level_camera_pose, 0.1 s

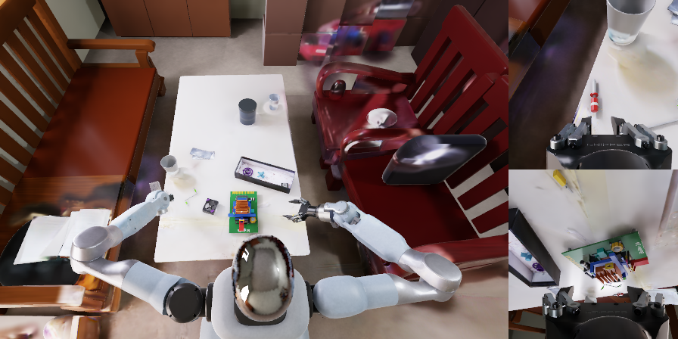R 179 1172 519, -72 60 35, -43 1 -90, 78. L -444 1310 630, -15 88 45, 93 -2 35, 29. Camera 1383, 2 85 53, 100 -2 0
R545793380428560535457501410078 L389827408485588545593498535029

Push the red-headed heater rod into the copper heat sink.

R545793380428560535457501410079 L388828409482588544592499539028
